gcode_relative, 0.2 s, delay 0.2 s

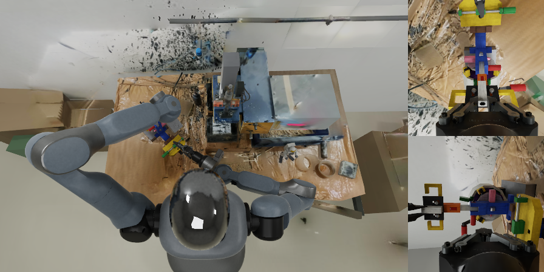R 368 141 200, 59 80 -13, -7 -10 -99, 0. L 457 219 331, 36 35 -86, -68 73 1, 16. Camera -16 -15 1283, 36 1 -93, -1 -100 -1

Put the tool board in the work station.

T2 G91 G1 X-1.8 Y0.9 Z0.5 A0.0 B0.0 C0.0 S0.0
